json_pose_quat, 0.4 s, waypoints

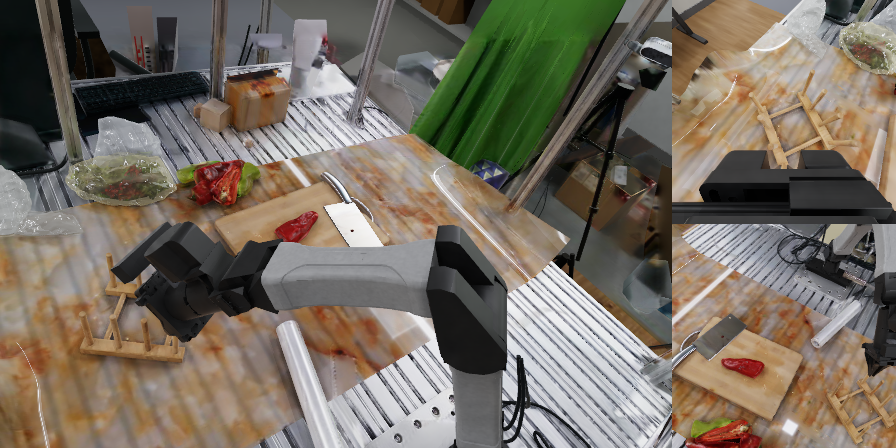R 395 300 87, 53 33 -78, 54 -84 1, 7. Camera 33 419 726, 49 -54 -69, -55 -80 23
{"arm": {"position": [0.395, 0.300, 0.087], "rotation": [0.088, -0.906, -0.265, -0.317], "gripper": 0.007}}

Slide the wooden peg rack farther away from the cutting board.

{"arm": {"position": [0.396, 0.304, 0.085], "rotation": [0.090, -0.905, -0.264, -0.321], "gripper": 0.039}}
